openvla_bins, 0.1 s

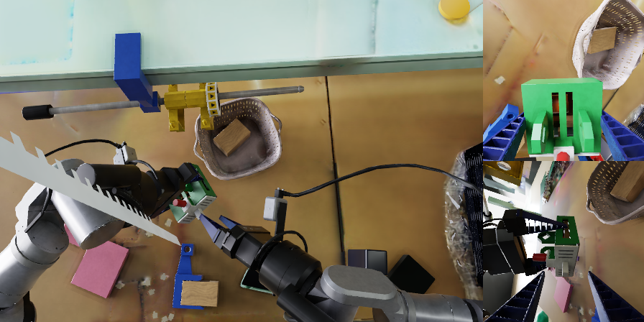R -56 115 727, -69 -45 57, 56 17 81, 62. L -121 64 770, 35 -1 94, 71 -65 -27, 91. Camera 924, 0 -24 -97

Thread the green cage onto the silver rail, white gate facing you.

128 128 128 128 128 128 151 132 127 126 127 130 125 121
